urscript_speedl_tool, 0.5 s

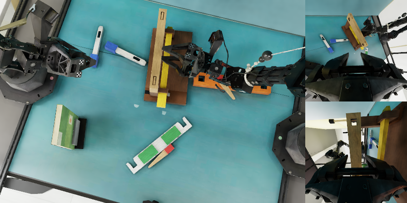R 38 846 353, -93 -1 36, -2 100 -2, 62. L -168 715 289, 68 69 25, 68 -46 -58, 43. Camera 979, 0 97 23, 100 0 0

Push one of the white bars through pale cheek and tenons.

speedl(in_tool([-0.012, -0.080, -0.091, 0.03, -0.20, -0.13]), a=5) # right
rq_move(7) # right
speedl(in_tool([-0.043, -0.051, 0.083, 0.34, -0.03, -0.05]), a=5) # left
rq_move(83) # left
